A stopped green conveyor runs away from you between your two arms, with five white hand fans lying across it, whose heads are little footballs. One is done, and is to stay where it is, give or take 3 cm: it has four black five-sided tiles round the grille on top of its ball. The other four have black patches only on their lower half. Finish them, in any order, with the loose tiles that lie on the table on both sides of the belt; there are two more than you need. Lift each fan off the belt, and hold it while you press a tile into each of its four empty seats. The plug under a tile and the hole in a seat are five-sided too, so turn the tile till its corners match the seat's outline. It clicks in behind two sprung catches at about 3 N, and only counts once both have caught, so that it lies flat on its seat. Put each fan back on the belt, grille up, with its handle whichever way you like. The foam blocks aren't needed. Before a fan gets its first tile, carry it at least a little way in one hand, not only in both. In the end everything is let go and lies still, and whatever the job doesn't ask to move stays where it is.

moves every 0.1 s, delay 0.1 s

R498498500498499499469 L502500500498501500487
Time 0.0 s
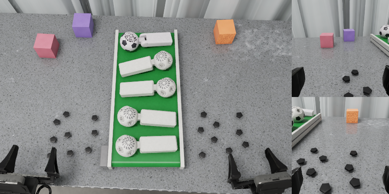C565 R569695296486516598599501514100 L423687298506503600600501494100

R497497500496498498469 L503500501495502500487
R493493501491496495481 L507499501491504500492
R489486502488494493500 L510496502487505500500
R483476503488490491500 L513490502485507500500
R479471505488488490500 L514488502483507500500
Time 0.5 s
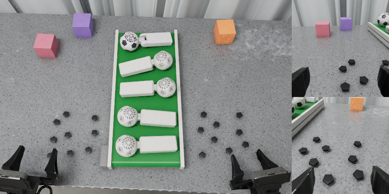C565 R566697296482532593598498520069 L425691298511518598599499489087

R475472506487485490500 L515488501482508501500
R473472507488484490500 L515489501481508502500
R471473508489482491500 L515489500480507503500
R470474508489481492500 L514489499480506503500
R467474508490479493500 L514490498480506504500
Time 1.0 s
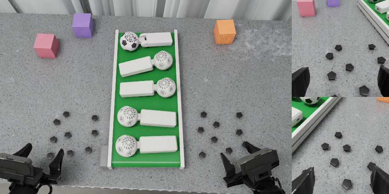C565 R556690298469553579590491542069 L431690297519546587598498480087

R465473508492477494500 L514490498480506505500
R462473508492476496500 L514490497480505506500
R462474508493477497500 L513490496480504507500
R461475507493476499500 L509490496482503508500
R459475506494475500500 L506490497484502508500
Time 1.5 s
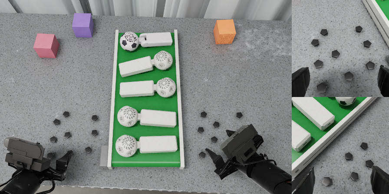C565 R543684302454566559574492567069 L437688296521570568596497473087

R459476503495475501500 L504492497489502507500
R463477501497477502500 L503493497492502505500
R467478499497480503500 L501494497495501504500
R476481496498486504500 L499494498497500503500
R478482494499487504500 L499494498
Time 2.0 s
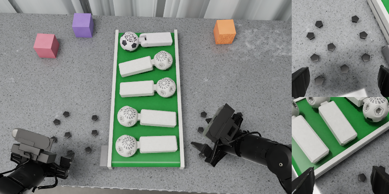C565 R533681306443571542555496583069 L439687295519579559596499471087

R479481492499488505500 L497494499
R479481492499487505500 L496494500
R480481492499488505500 L497495500
R481481491499488505500 L497497500
R481481491499489505500 L498499500
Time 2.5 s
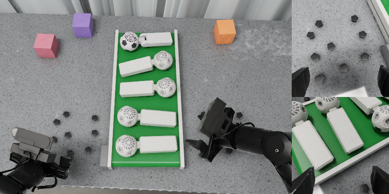C565 R529680308439571536548497588069 L438686295517579559596500471087

R481481490499489505500
R482481489499489505500
R485481488500491505500
R487482487500492505500
R488482486500494505500
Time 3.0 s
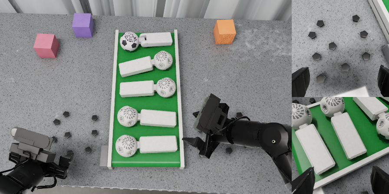C565 R527679309437571532543497590069 L438686295517579559596500472087

R488482487499494505500
R489483487499494505500
R490483487499494505500
R491486488499495504500
R494491491500497503500
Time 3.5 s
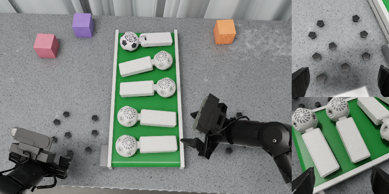C565 R524676307434570529539500592069 L438686295517579559596500472087

R497494495
R499496497
R500498498
hold
hold
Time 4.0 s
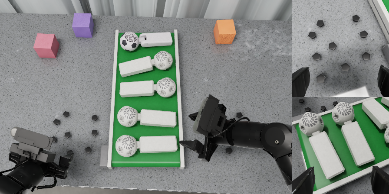C565 R524675305433568528538500592069 L438686295517579559596500472087

hold
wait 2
R497503500501497500490 L500501502499502502460
R495505499502494500490 L501502504498503504460
R490510498504489500494 L501504508496506507464
R487516497505486500500 L501506511494507509483
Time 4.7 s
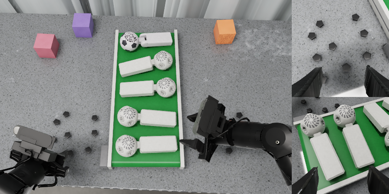C565 R522674305431567527533496594059 L438686296515581557595505468044

R483522497506482501500 L501508515491510512494
R480525497508480502500 L502511517490512513500
R481523498509481503500 L501513518488514512500
R482521498509483503500 L500515517488514511500
R484522498505486503500 L499517517487515510500
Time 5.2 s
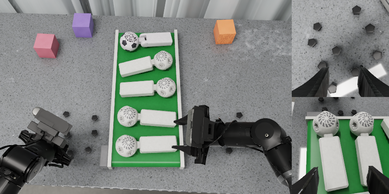C565 R515681304423562517508483598059 L439692304507591541585516450038

R484525497500488502500 L499517517487515508500
R487525497495492500500 L498518516486515506500
R490523496493494499500 L498517513487514504500
R493517494492496499500 L498512507490510502500
R496511493494497500500 L499511502491507501500
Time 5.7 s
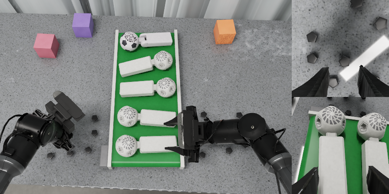C565 R511689305422562510499483599059 L437700313503597524569515430038

R497506493495498501500 L500509499492504500500
R498503493496498501500 L500509497492502499500
R498504493496498501500 L500507495493501498500
R498504493496498501500 L500503493495500498500
R498504493496498501500 L500502492495499498500
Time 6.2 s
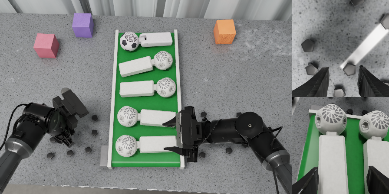C565 R511690305422562509499484599059 L437705315502599516564511424038

R499503493497498500500 L500503491495498498500
R499502493497498500500 L500504491495497498500
R499501495 L501502490495497498500
R500501496 L501499490496497497500
R500501498 L501497490497497497500
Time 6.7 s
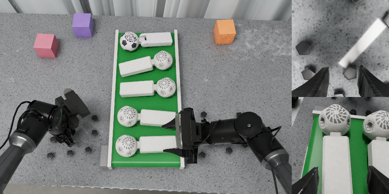C565 R510690304422562506497486599059 L437708316500599512563509423038

L501495490498497497500
L501495490498497497500
L501495490498497497500
L500495491499497498500
L500495494
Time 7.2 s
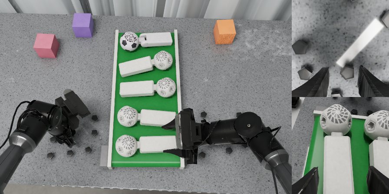C565 R510691304422562506497487599059 L437708314502599510564507424038

L500498496
L500500497
L500501498
hold
hold
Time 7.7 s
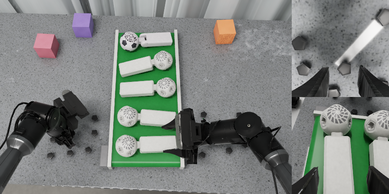C565 R510691304422562506497487599059 L437707313502599510565506424038

hold
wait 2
R498505500499499499500 L500502500498500500500
R496511499497498499500 L499504500497499500500
R494516499495498498500 L499506500495499501500
R493517499494498498500 L499508501495498501500
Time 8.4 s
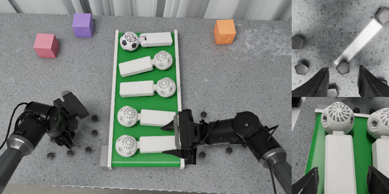C565 R509694303422563503496490599059 L437708313502600508565505425038

R495511500496498499500 L500506502496499501500
R496510501497499499500 L500506502497499501500
R496508502498499499500 L500507502496500501500
R496506502 L500506502497500501500
R497505502499500500500 L500506502497500501500
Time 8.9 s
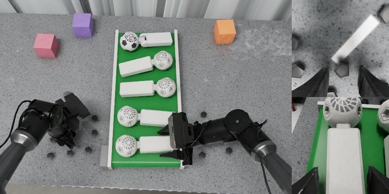C565 R508699302424565496493498600059 L437710312501600504566502425038

R497504503499500500500 L500505502
R497505502498499500500 L500505502497500501500
R498502502 L500505502
R498498502 L500506502497500501500
R498495502 L500505502
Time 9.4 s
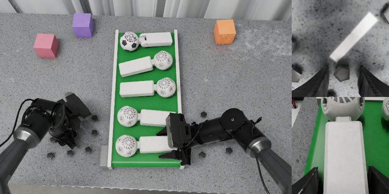C565 R507702302425566494493501600059 L437712312500600501566501425038

R498495502 L500505502497500501500
R498495501 L500504502
R498495501 L500502502
R498495501 L500502501
R499496500 L500502501
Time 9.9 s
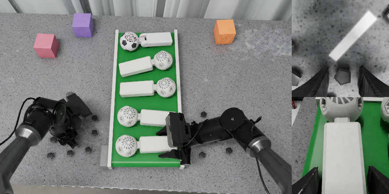C565 R507702303425566494493500600059 L437713313500600500566500425038

R499497499 L500502501
L500502501
L500502501
L499502500
L499502499
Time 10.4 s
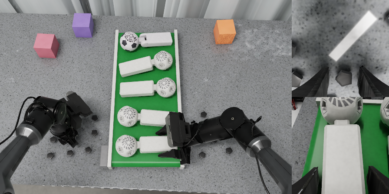C565 R507701303425565494492500600059 L437713314500600500566500425038

L499502499
L499502499
R500500500501500500460 L499502499
R500500500501500500460 L499502499
R500499500501501500460 L499502499
R501500500500501500460 L499502499
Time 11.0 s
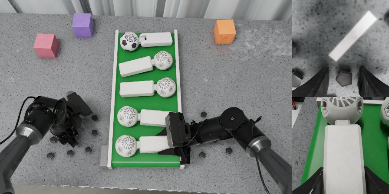C565 R507701302425565494492500600044 L437713314500600500566500425038

R501500501500501500460 L499502499
R501501501500501500460 L499502499
L499499499501500500500
L499496499
R500493501502500501490 L499495499502500499500
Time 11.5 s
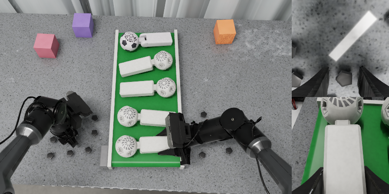C565 R507701302425565494492500600044 L437713314500600500566500425038

R499486501505500502490 L499493499503500499500
R499476502508500503490 L499493499503500499500
R499470502510500504490 L500493499
R500468503513499503490 L500494500
R500469504514498501490 L500494500
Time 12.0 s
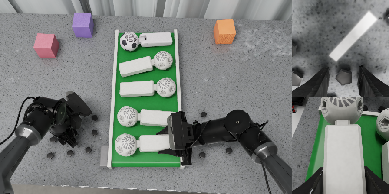C565 R507693302422563500492490599044 L437713313500600500566500425038

R501477506516496497490 L500494500
R503485508518494493490 L500494500
R504490510520493490490 L500496500
R505490514522494489490 L500498500
R506488518523495489490
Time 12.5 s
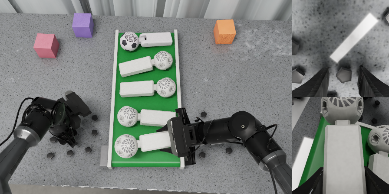C565 R508687302427568506480470593044 L437711313501600502566501425038

R506485520523495489490
R506482523525496489490
R506480525526497490490
R506478526526497491490
R505477527527497491490
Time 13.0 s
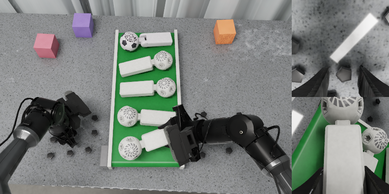C565 R510682305435574517465451579044 L437711313501600502566501425038

R505476527527497491490
R505475527528497491490
R505474527528497491490
R504473527529497490490
R503472527530496491490
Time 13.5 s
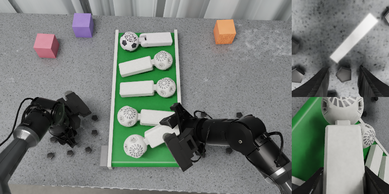C565 R512677307443577530449439560044 L437711313501600502566501425038

R503472527530496491490
R501470527531495491490
R500467527531495492490
R499464527531495493490
R498463526530496495490
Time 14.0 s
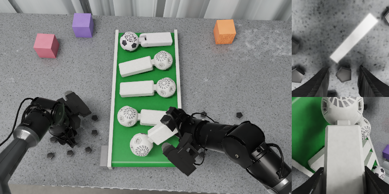C565 R513673309450576543433435537044 L437711313501600502566501425038

R497465526527497496490
R496466525525497498490
R496466524524497499490
R495464524524497500490
R495465523522498500490
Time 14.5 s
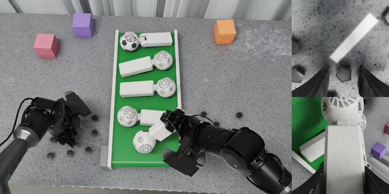C565 R513670310452572550427436522044 L437711313501600502566501425038

R495466523522498501490
R495466522521498501490
R495467522520499502490
R495470522518500503490
R495471522516500504490
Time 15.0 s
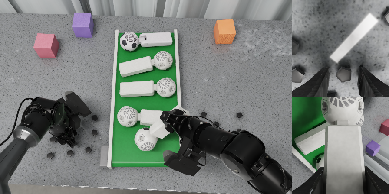C565 R513668310453570554424437515044 L437711313501600502566501425038

R495471521516500504490
R494472521515500504490
R494472520515500504490
R495475518514500504490
R495481515511500503490
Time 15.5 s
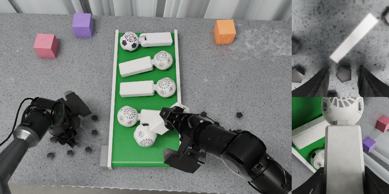C565 R512664313452565558425435511044 L437711313501600502566501425038

R496487510508500503490
R496491506505500502490
R497495504
R499499502
hold
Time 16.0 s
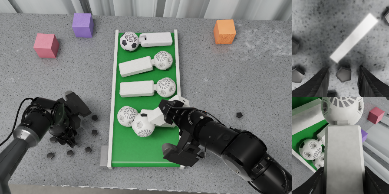C565 R512661316451560563426433506044 L437711313501600502566501425038

hold
hold
hold
L500500500500500500475
L500500500500500500475
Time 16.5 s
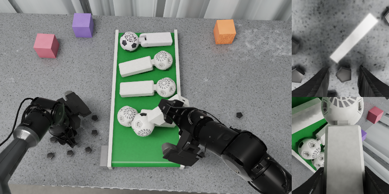C565 R511660316450560563426433506044 L437711313501600502566501425028

L500500500500500500486
hold
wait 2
L500494500503500499506
L500488501505500499500
L505478503509499497500
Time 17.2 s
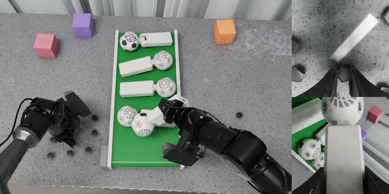C565 R511661316451560563426433506044 L437710313501600504566502425018

L510471505511499496500
L525465508513497494500
L539461512513495492500
L550458511513494489500
L554456509512493487500
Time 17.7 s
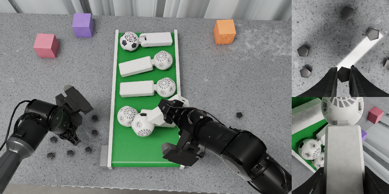C565 R511661316451560563426433506044 L446697316508598519570509429018

L556455504511493485500
L557454500511494484500
L556452494510495483500
L556451491509495481500
L553450486507495480500
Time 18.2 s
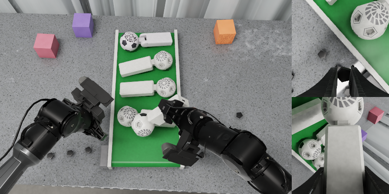C565 R511661316451560563426433506044 L468681314524592532577502436018

L552449483506496479500
L546453482505497481500
L541457483504498482500
L532470489503498486500
L525481496502499490500
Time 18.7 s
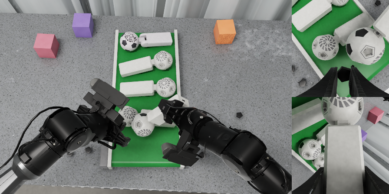C565 R511661316451560563426433506044 L484667306540585535579488440018

L520487500502500493500
L517489503503500495500
L515494505503500497500
L514498507502500498500
L513499508502501498500
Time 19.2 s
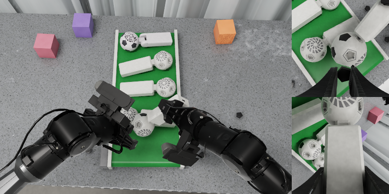C565 R511661316451560563426433506044 L488667305541585533579485441018

L513499509503501498500
L512497509503501498500
L511495508504501497500
L510493507504501497500
L509492507505501496500
